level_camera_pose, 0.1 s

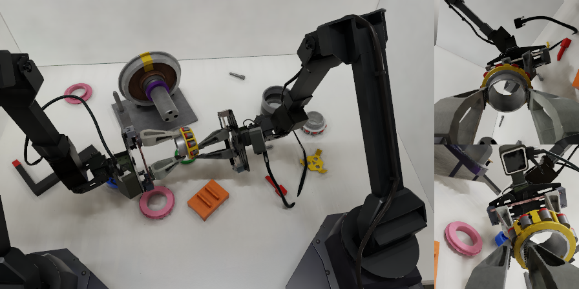R -46 593 383, -93 -2 -37, -26 -67 69, 11. L -94 574 386, 92 1 38, 18 87 -46, 50. Camera 715, -1 83 56, 100 1 0
R488648346407498463474433569011 L477644346592501538518587454050

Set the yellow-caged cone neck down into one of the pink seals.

R488648346407498463474433569000 L477643346592501538518587454063
